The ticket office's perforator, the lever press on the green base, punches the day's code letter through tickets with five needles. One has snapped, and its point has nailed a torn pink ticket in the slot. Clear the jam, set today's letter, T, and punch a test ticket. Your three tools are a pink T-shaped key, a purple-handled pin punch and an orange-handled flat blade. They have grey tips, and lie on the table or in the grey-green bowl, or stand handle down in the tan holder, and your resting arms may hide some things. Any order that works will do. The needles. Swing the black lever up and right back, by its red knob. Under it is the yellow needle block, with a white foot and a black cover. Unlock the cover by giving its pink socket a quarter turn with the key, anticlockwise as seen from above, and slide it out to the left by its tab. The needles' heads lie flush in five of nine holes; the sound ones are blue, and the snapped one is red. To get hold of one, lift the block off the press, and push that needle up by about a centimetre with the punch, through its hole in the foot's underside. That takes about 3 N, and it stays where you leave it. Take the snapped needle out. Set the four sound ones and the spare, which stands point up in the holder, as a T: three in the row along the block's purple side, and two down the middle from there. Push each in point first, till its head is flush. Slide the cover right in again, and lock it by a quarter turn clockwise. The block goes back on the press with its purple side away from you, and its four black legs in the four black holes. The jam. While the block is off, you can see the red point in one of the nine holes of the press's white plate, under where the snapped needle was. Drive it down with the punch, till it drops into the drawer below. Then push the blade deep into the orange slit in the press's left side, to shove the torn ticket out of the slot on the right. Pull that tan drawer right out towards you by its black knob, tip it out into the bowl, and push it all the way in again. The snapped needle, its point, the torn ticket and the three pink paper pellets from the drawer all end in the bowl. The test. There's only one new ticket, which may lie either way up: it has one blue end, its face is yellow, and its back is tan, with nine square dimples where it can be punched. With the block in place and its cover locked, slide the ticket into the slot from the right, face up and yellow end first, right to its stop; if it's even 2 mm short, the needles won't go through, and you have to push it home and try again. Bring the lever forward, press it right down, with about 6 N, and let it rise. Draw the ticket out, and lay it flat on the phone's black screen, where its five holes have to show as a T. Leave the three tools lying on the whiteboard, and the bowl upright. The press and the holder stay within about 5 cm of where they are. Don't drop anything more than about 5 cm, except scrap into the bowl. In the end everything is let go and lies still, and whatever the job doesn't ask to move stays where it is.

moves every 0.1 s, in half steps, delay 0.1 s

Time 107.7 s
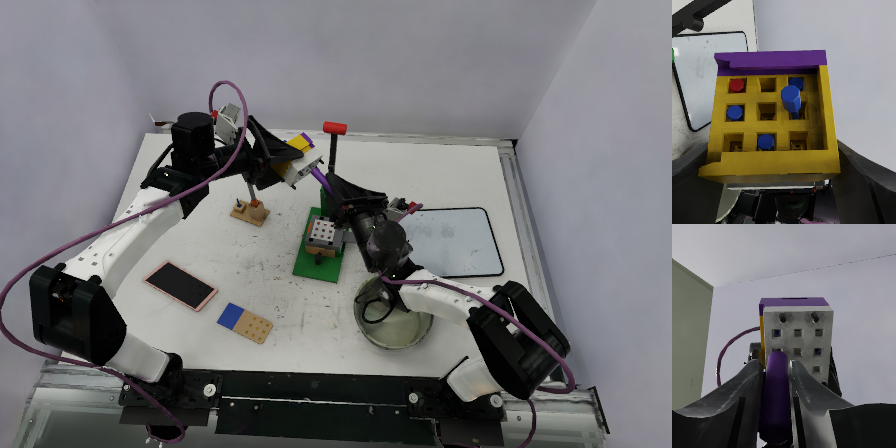C558 R495660378467484593463593503016 L477655386579527554537407493067

R490496511 L502504496
R496498508 L503504498
L502504499
L500504500
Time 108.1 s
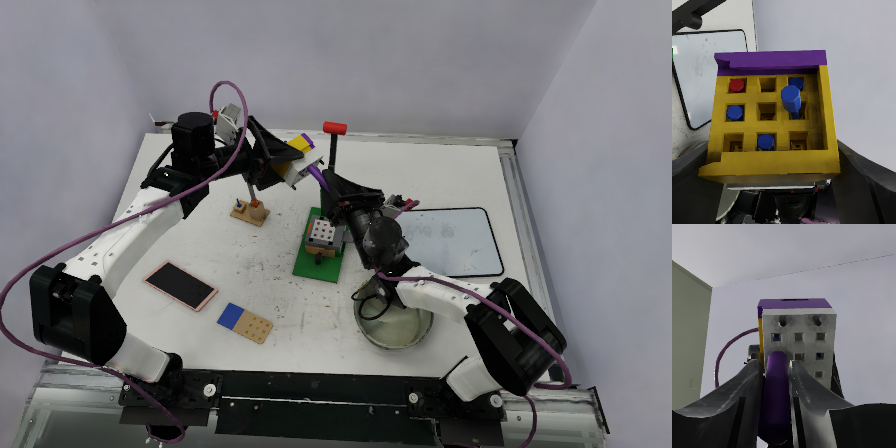C558 R493659379467485593464593503016 L477655385580528554536407493067

hold
hold
hold
R510502489
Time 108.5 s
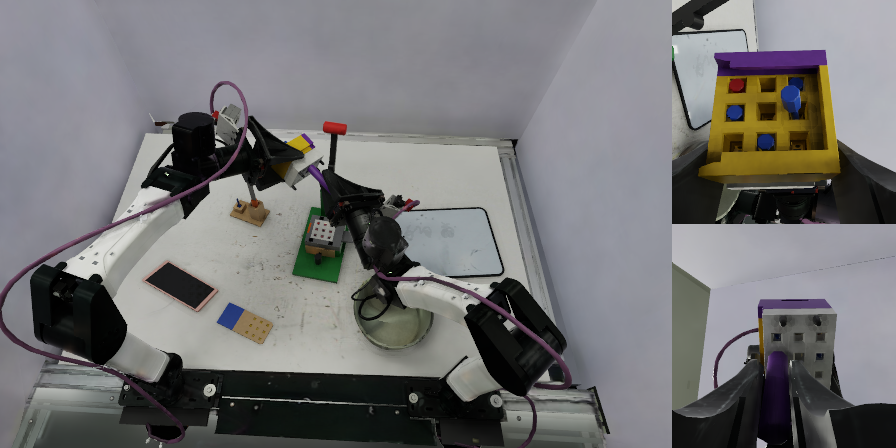C558 R493660379468485593465593503016 L477655386580528554537407494067

R522508479
R531512470
R536516464
R537516466
R530512476
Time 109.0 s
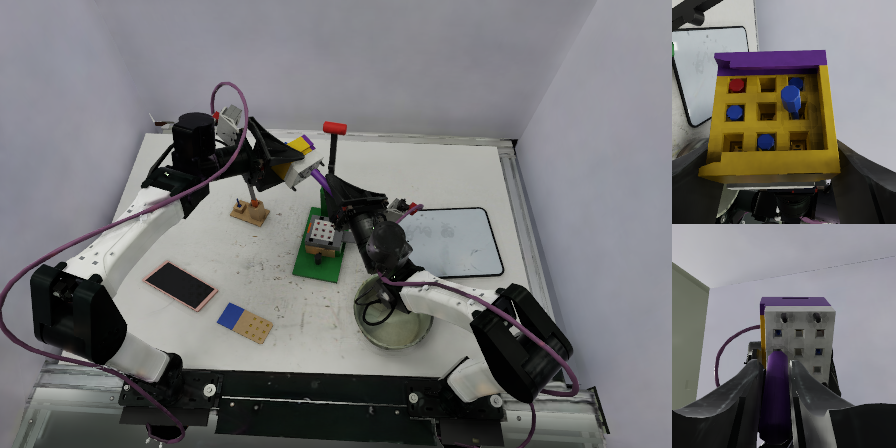C558 R495660376468485594465594503016 L477656385580528553536407494067

R526512478
R526510478
R530510476
R531510475 L499498503
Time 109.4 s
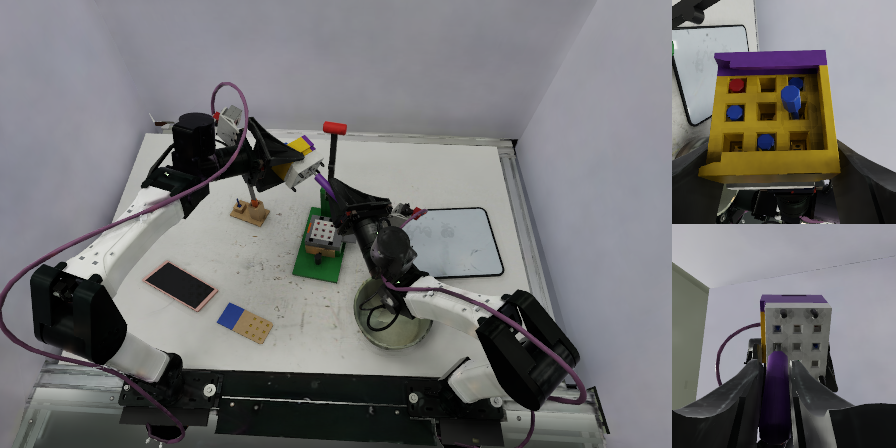C558 R497662374468486594466594503016 L478656385580528552536407494067

R530510476 L499498503
R526510478 L499498503
R521508481 L499498503
R517508486 L499498503
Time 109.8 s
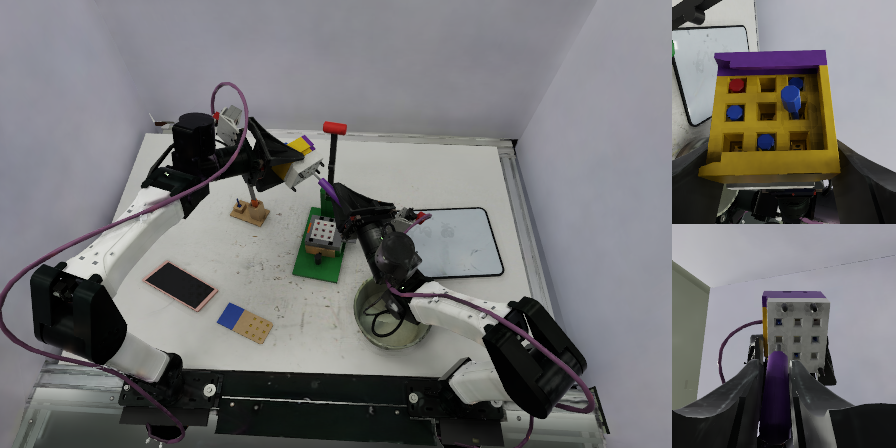C558 R499662372468486594466594503016 L477656385580529553537407495067

R516506487
R516506487
R516506487
R515504490
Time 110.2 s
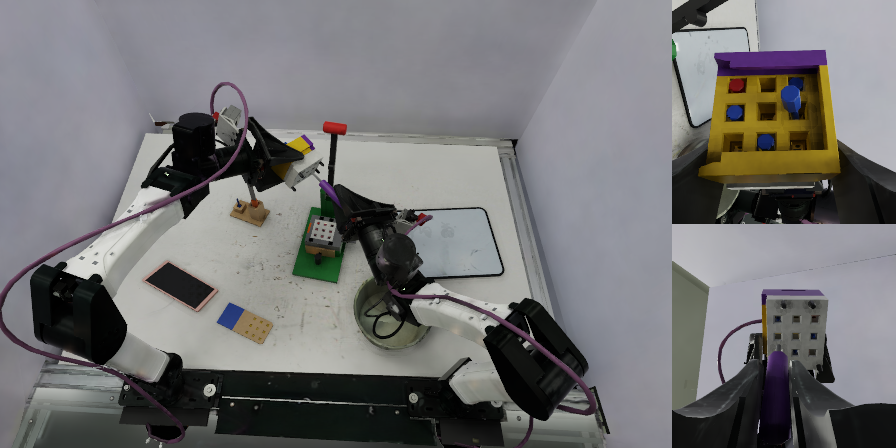C558 R499663371467486594466594502016 L477656385580529553537407495067

R511496495
R507492500
R503494501
hold
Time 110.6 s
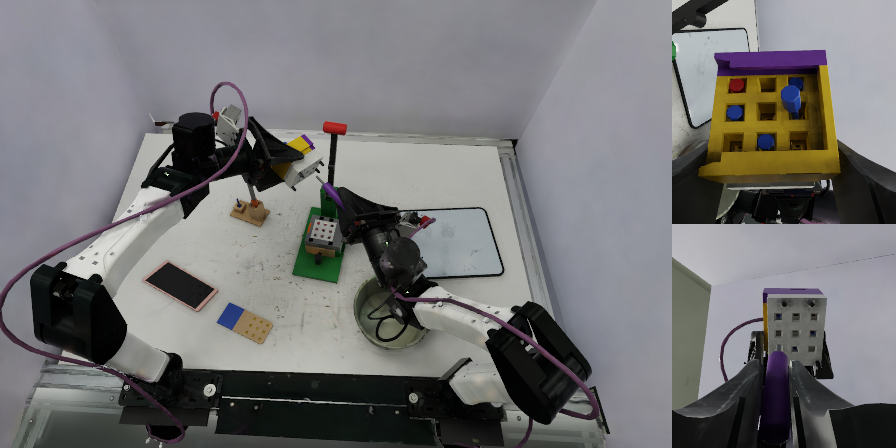C558 R501663371467485593465594503016 L477656385580528553537407494067

hold
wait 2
R494520506
R486538512
R482552517
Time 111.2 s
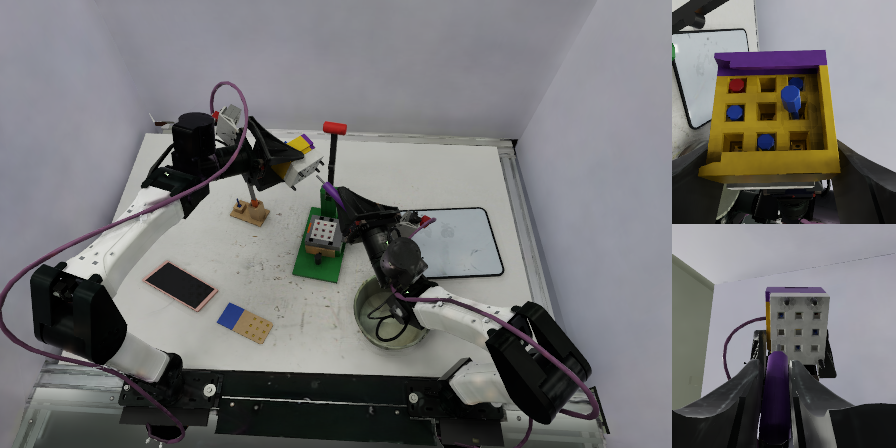C558 R500663371468483593464593504016 L477656386580528553537407494067

R480560518496502501490
R485540510
R483512507
R481498508
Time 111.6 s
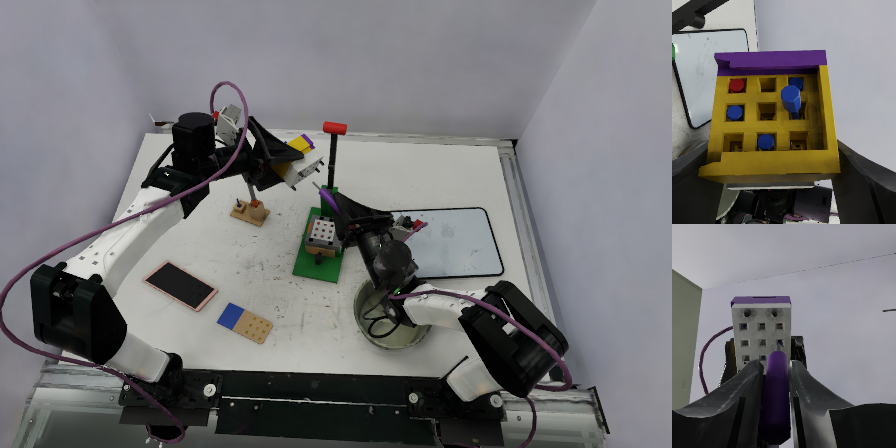C558 R498671373467486593465594502016 L477656386580528553537407494067

R483496507
R478494507
R476486511
R476484514
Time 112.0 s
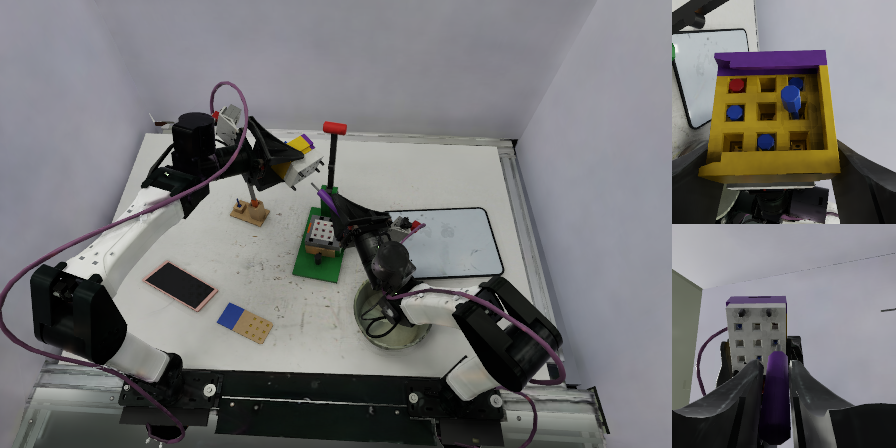C558 R497672373467486593465594502016 L477656386580528553537407494067

R472480516
R473480518
R477484515
R480488513
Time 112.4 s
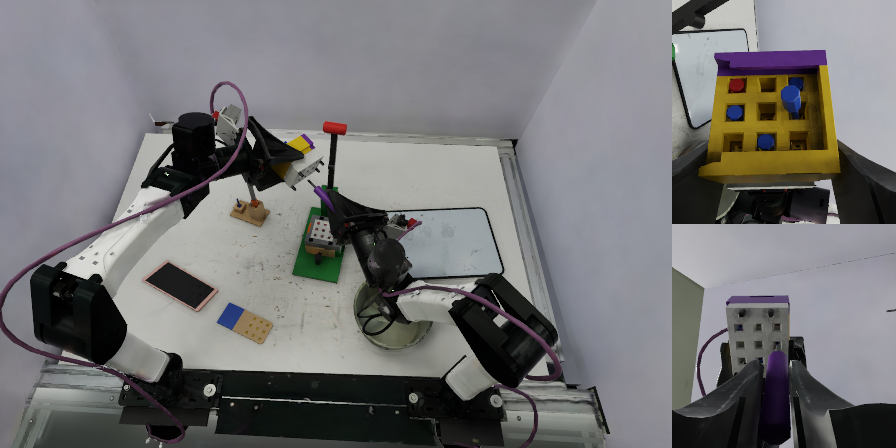C558 R496671375467485593464593502016 L477656386580528553537407494067

R483492511
R484492508
R484492508
R484494508
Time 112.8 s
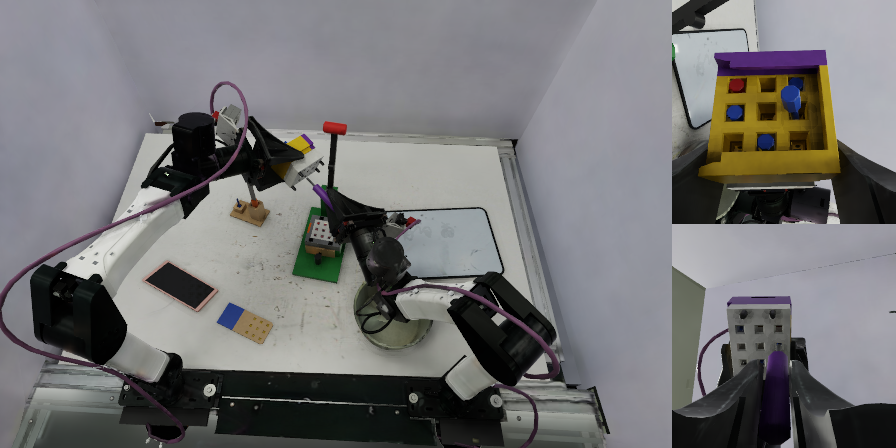C558 R495670375468485593464593503016 L477656386580528553537407494067

R486496507
R493502504
R495502503
R496502501 L501500494
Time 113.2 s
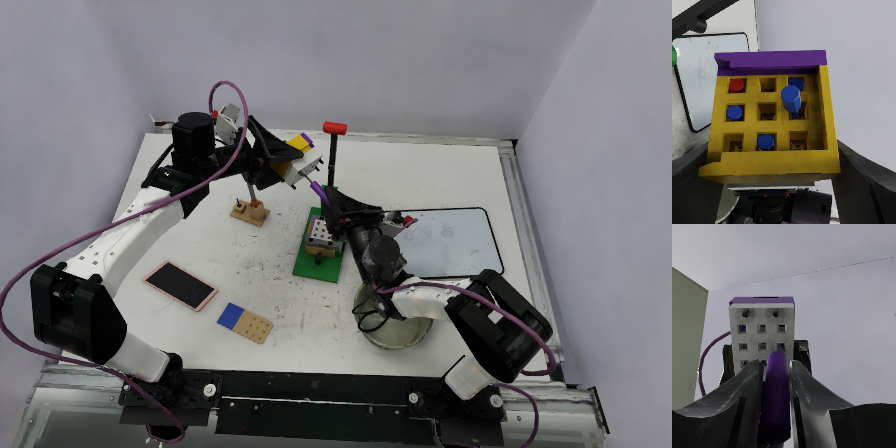C558 R494669376469484594463593503016 L477656386579528555537407494067

R496502501 L501500494
R497502499 L501500494
L503500493
L503500493
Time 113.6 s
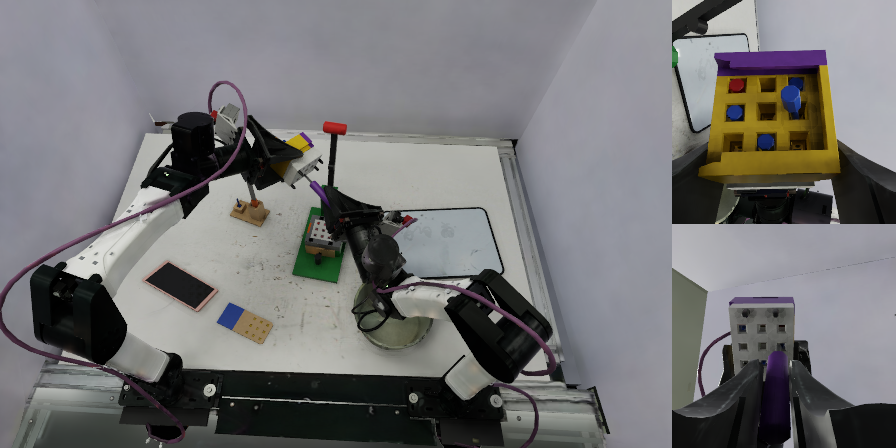C558 R494669376469485594463593503016 L477656386579528555537407494067

R497506499 L503500493
R493510497 L503500493
R494510499 L503500493
R496506498
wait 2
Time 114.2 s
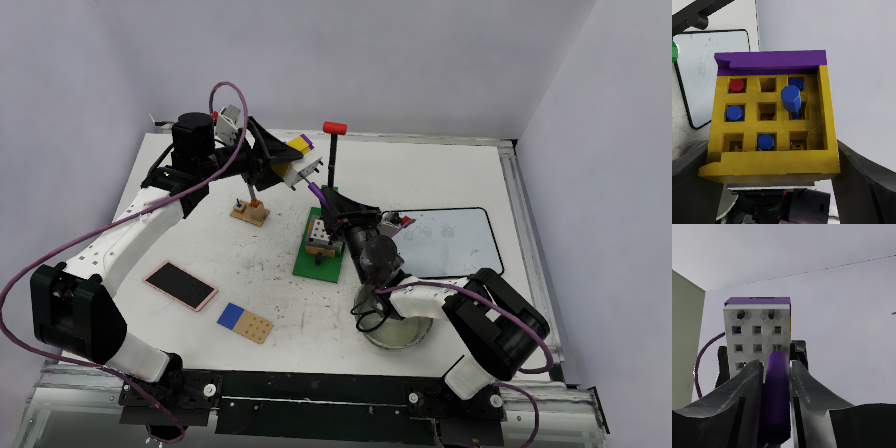C558 R493670376469485594463593503016 L477656386579529554537407495067

hold
R497500502
R493498507503498501490
R488496510
R486494512
R488496510
R488496510
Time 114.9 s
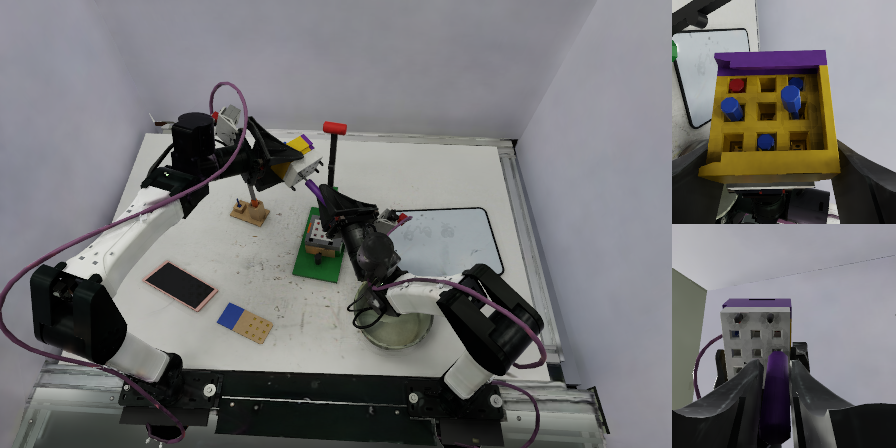C558 R491669378469484594462593503016 L477656385580528553537407495067

R488496510
R486496512
R489496509
R493498504
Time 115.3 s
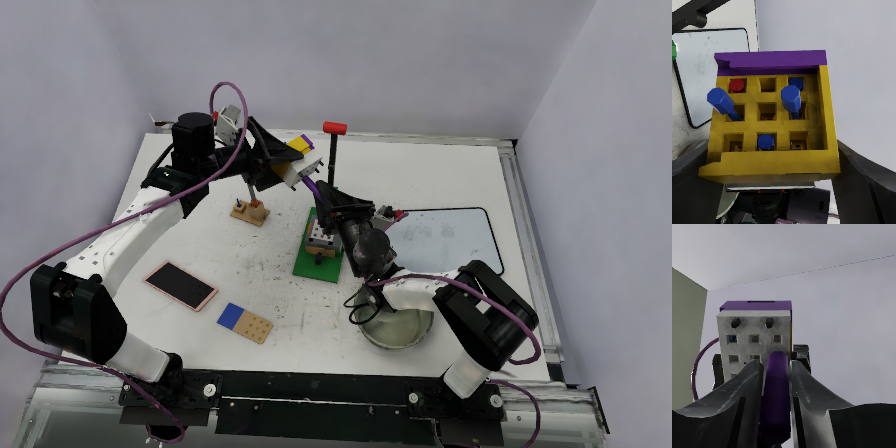C558 R489669380469484594462593504016 L477656386579528554537407495067

R495498503
R496498501
R496498501
R496498501
R496500501
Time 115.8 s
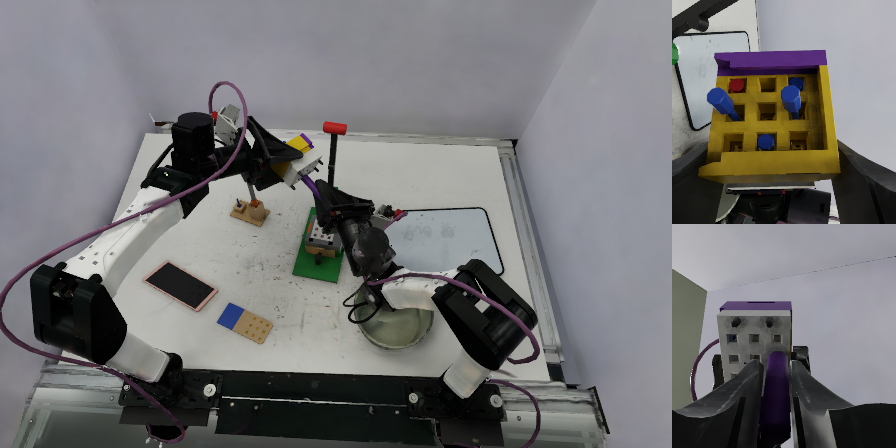C558 R489669380469484594462593503015 L477656386579528554537407495067

R496498501
L502498496
L502498496
L502500496
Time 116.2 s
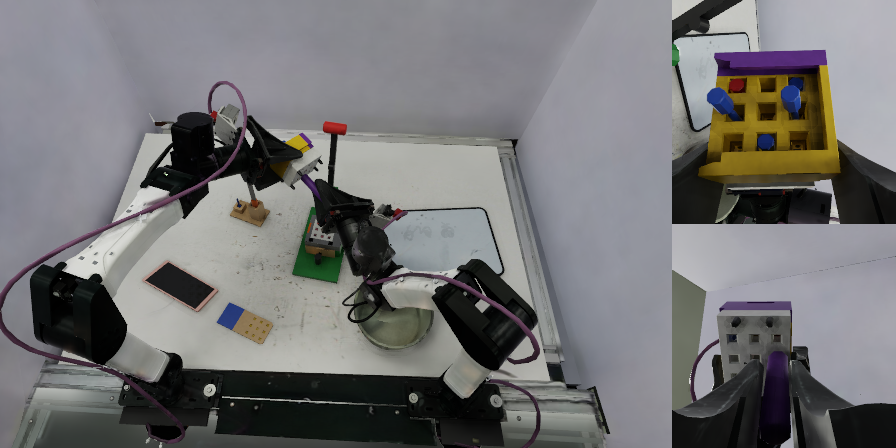C558 R489669380469484594463593503015 L477656386579528555537407495067

L504500495
L504500495
L502500496
L502500496
L502500496
R510506489 L502500496
R519510478 L502500496
R528514470 L502500496
R536518464 L502500496
R538520463
R530520473 L494500509501494502490
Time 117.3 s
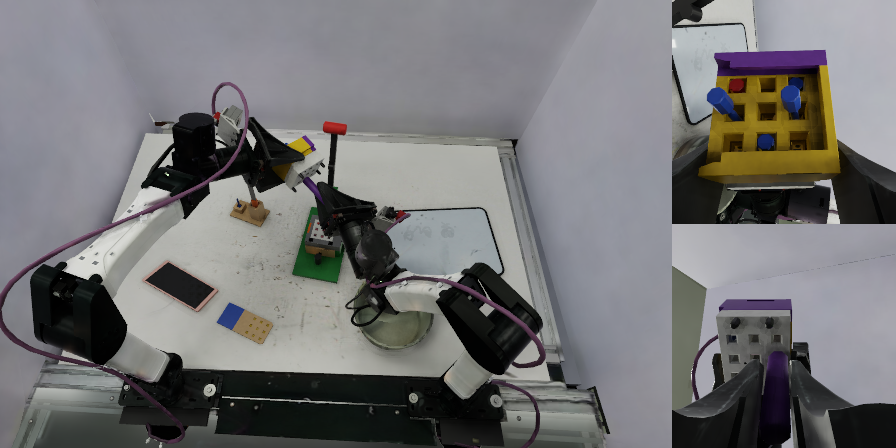C558 R490669378468484593463593504015 L478656384581528551536407494067

R529522479 L489498517503490501490
R532524479 L485498522504488502490
R535524477 L485498522504488502490
R536526474 L485498522506488501490
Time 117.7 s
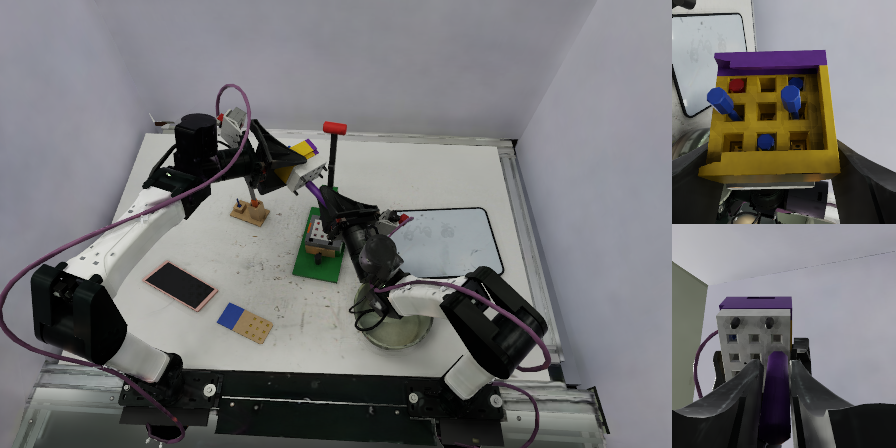C558 R492669376467483593463593504015 L479656383582529549536407495067

R534524475 L489496519506488501490
R531522477 L492496517506490501490
R527518480 L493494514506494501490
R525514484 L497492509504496499490
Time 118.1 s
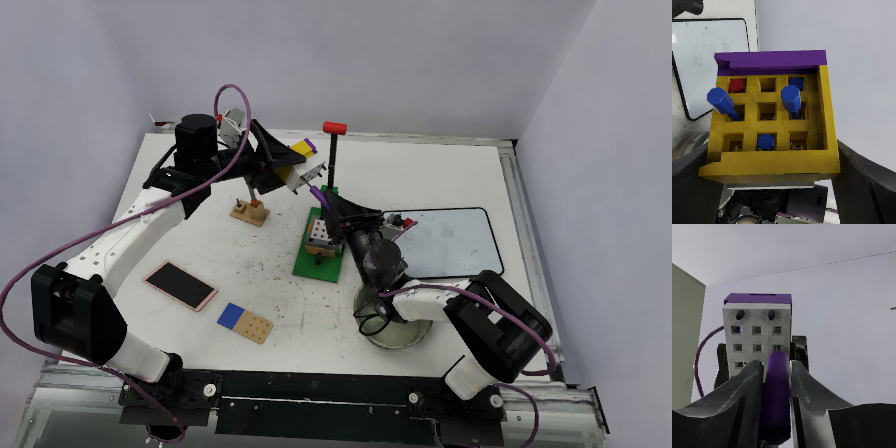C558 R494671374468484593464593503015 L478657384580530551537407496067

R523512485 L497492507
R523512485 L496492505
R521512484 L498494504
R520510487 L498496501
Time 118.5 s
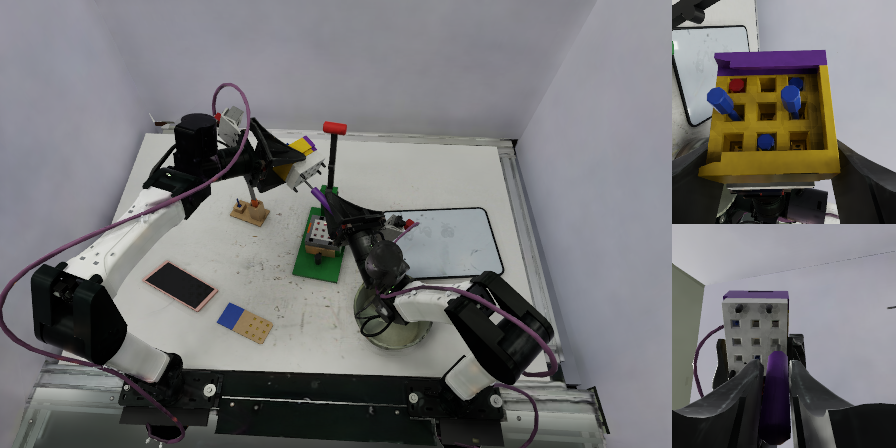C558 R495673373466485593465594502015 L478655386579527554537407493067

R517496496502504506490 L498504494
R513490501503504508490 L499508491496504501490
R508490502502504506490 L499508491496504501490
R506496501 L500508493496504501490
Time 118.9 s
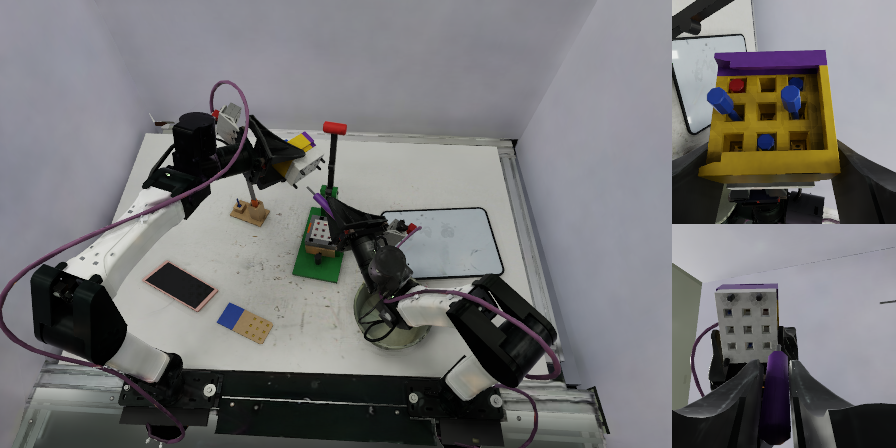C558 R496672372466484593464593503016 L478655386579527555536407493067

R507500503 L502508492494504502490
R505502504 L502508492494504502490
R505502504 L503508493
R504502502 L502504496
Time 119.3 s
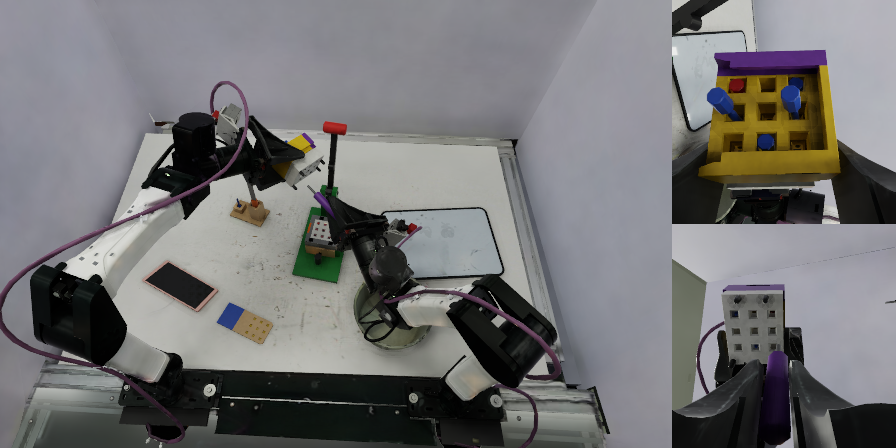C558 R496672371466483593463593503016 L478655385580528554536407494067

R501502502
R501504502
R498504501
R498504501
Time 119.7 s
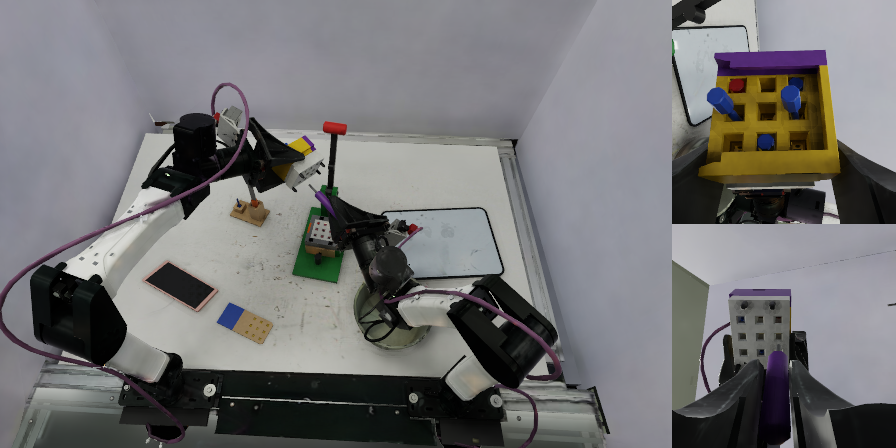C558 R496672372468483593463593504016 L478656385580529553537407495067

R498504501 L501496502
R498504501 L501496502
R498504501 L501496502
R498504501 L501496502
R498504501 L501496502
R498504501 L501496502
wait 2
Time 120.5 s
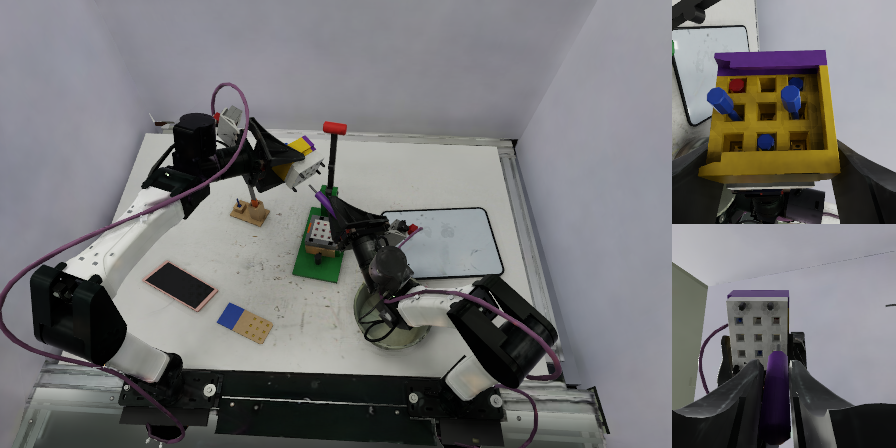C558 R496672372468484593463593503016 L478656385580529553537407495067

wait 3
R512502511
R522504519498500501490
R523506521
R518504520
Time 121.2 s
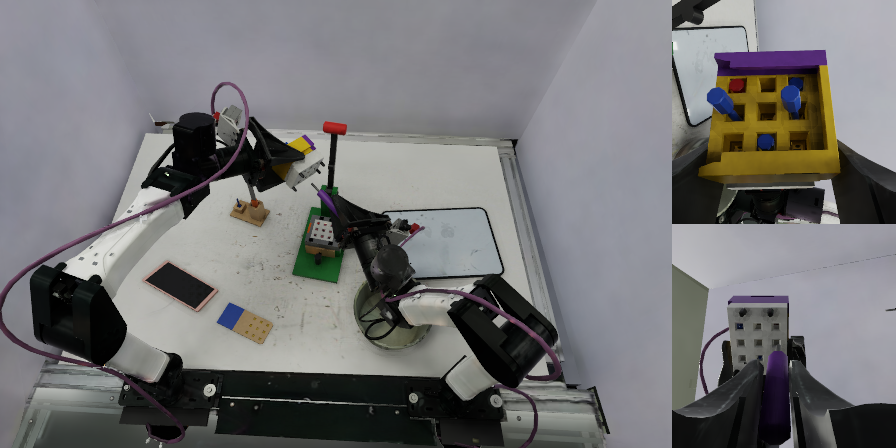C558 R499672374470484594463593504016 L478656385580529553537407495067

R505504516
R493502514
R484500513
R482498512
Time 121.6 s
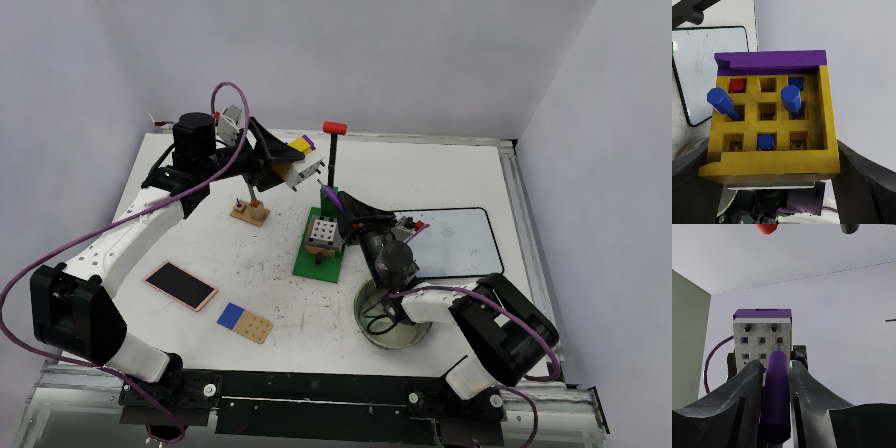C558 R500673375470485594463593503016 L478656385580529553537407495067

R478492514
R477482515
R478480514
R479480516
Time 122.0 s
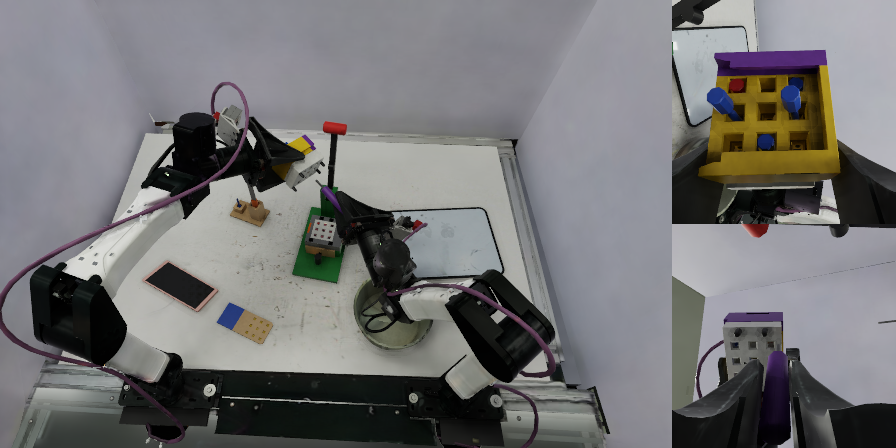C558 R499674377469486594463593502016 L478656385580529553537407495067

R479482516
R479482516
R483484511
R486486507
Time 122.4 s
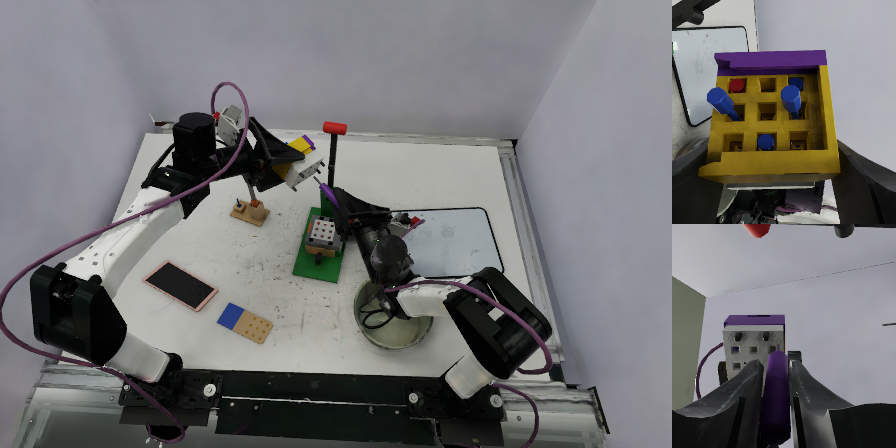C558 R498673378469486594463593502016 L478656385580529553537407495067

R487488506
R487486506
R487486506
R488488503
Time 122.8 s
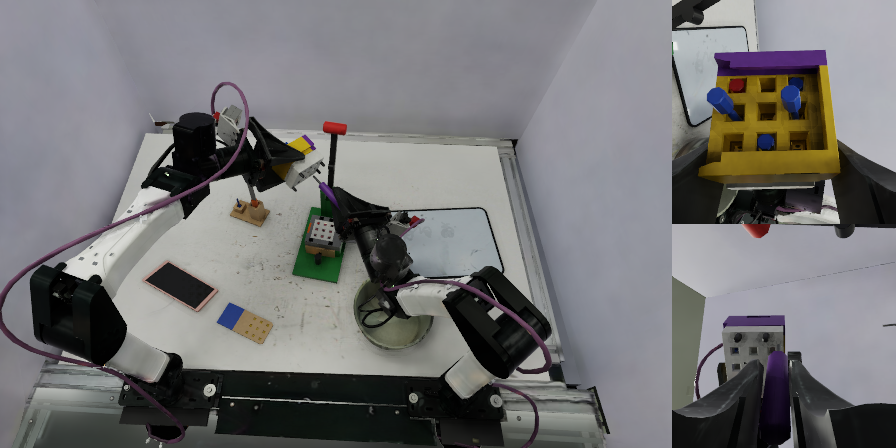C558 R498673379469486594463593502016 L478656385580529553537407495067

R491492501
R492496498
R493496497
R493496497
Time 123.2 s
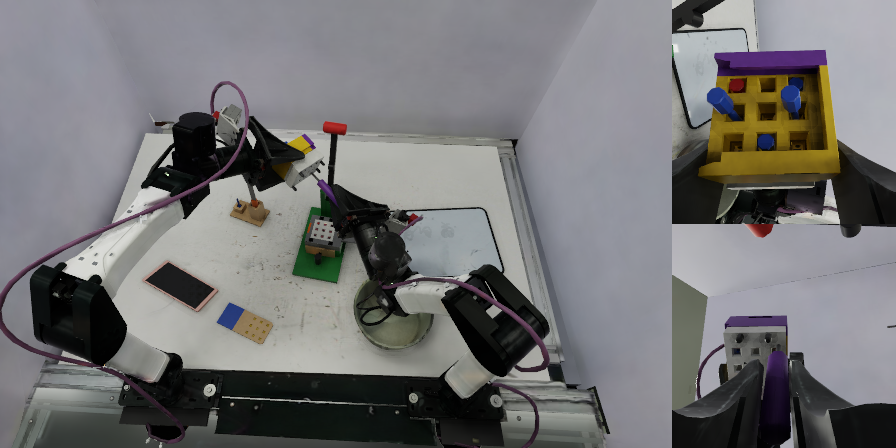C558 R497672379469485594463593502016 L478655385580528554537407494067

R496496498
R497496499
R497496499
R499496498 L501504497
R499496498 L501504497
L501504497
L501504497
L501504497
hold
L501504497
L501504497
L501502497
R508502490 L501504497
R515506483 L502504496
R522508479 L501504497
R522508479 L501504497
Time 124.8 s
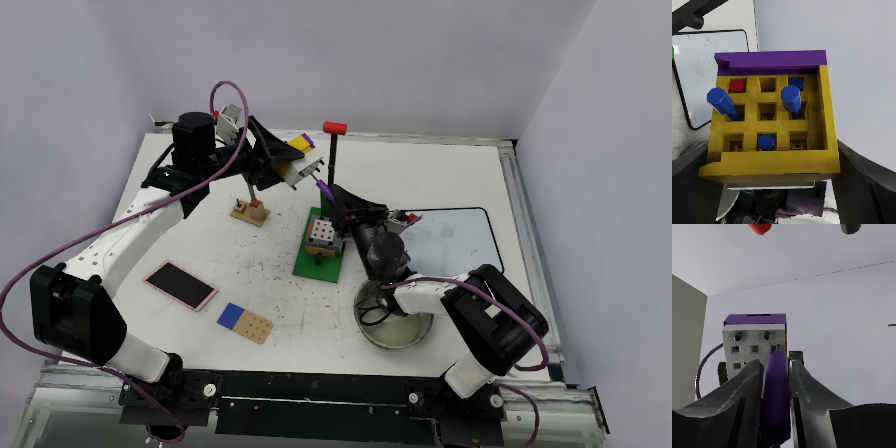C558 R497672379469485594463593502016 L478655385580528553537407494067

R518508481
R523512487497502499490 L499504503
R529514490 L499504506
R523512492 L499504506
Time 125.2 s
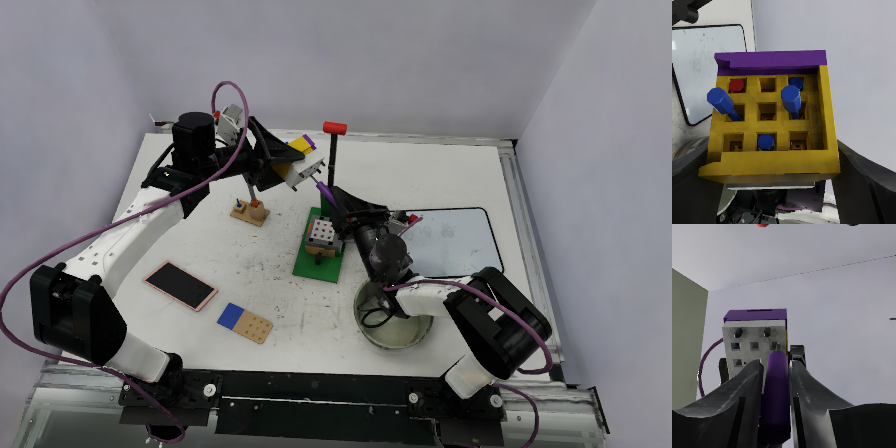C558 R497671377467484593462593503016 L478655385581528552536407493067

R518516495496504498490 L497504507
R513522498495506496490 L497504507
R512520504495508496490 L497504507
R508520509495508496490 L497504507
R509518511493508497490 L499504506
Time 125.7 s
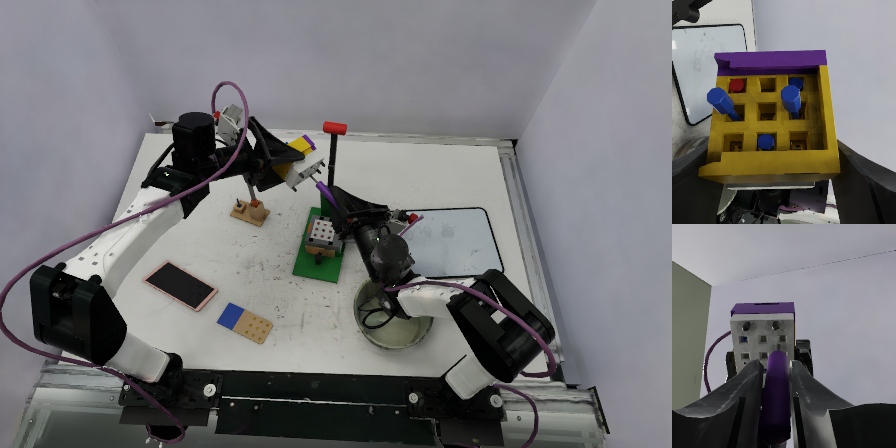C558 R497670376466483592462592503016 L478655385581528552536407494067

R512520511493508497490 L498502504
R515520512493508497490
R515520512493508497490
R515520512495508496490
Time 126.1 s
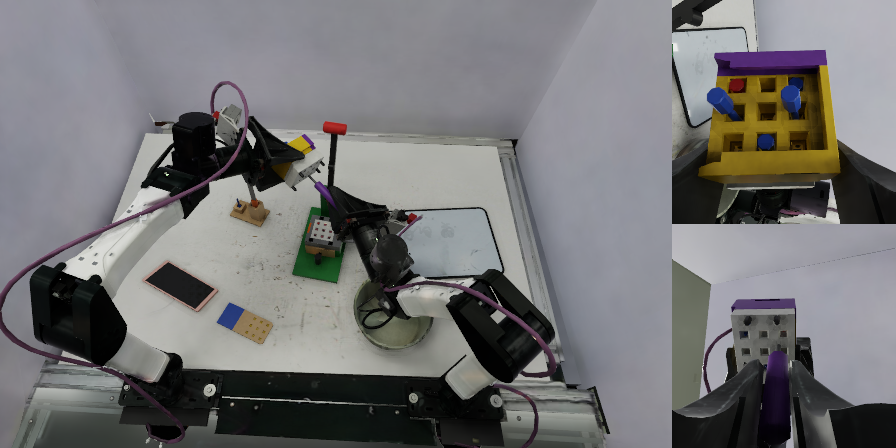C558 R496669376465483592462592503016 L478655385580528553537407494067

R515520512495508496490
R514518510495508496490
R513518508495508496490
R509514506496506498490
R508512504496504498490
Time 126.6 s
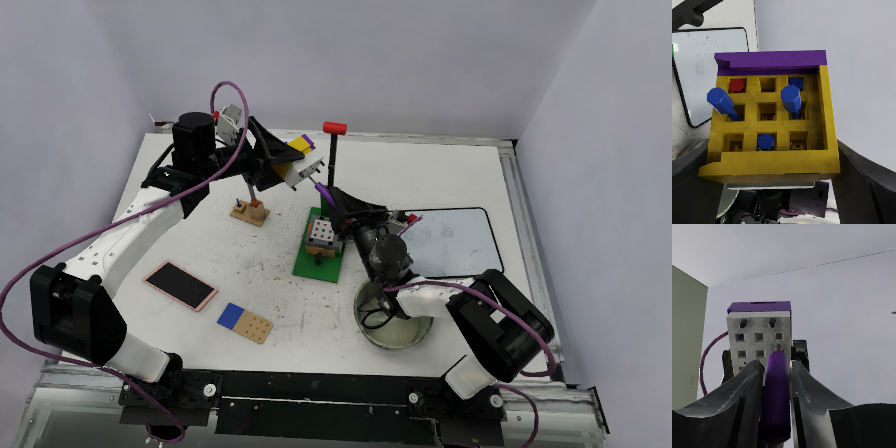C558 R496671377467485593462593502016 L478655385580528553537407494067

R506510501
R506506501
R504504499
R504502499
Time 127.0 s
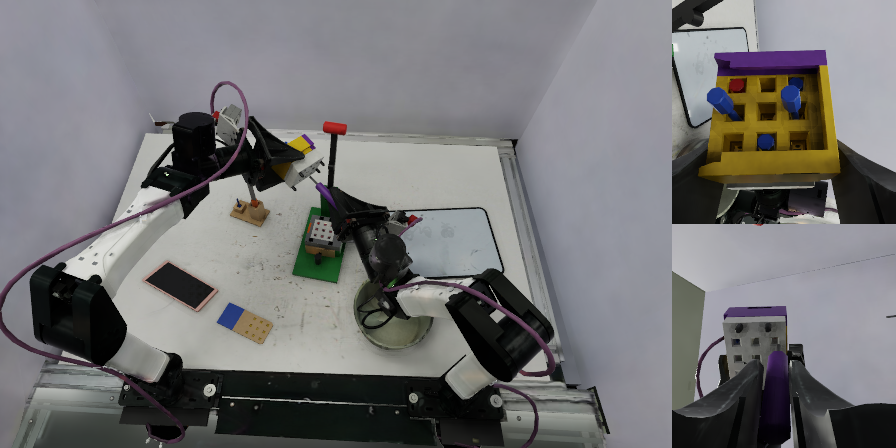C558 R497672377467486593463593501016 L478655385580528553537407494067

R504502499
R504500499
hold
hold
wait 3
